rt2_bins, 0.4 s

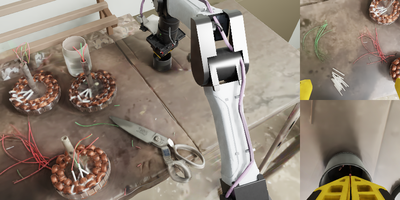R 528 -272 48, 25 -1 -97, 37 -92 10, 1. L 276 291 307, 48 -2 -88, -2 -100 1, 94. Camera -125 2 702, 58 -21 -78, -33 -94 1

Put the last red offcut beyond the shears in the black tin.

0 129 128 128 129 130 128 212 128 128 128 128 128 128 0
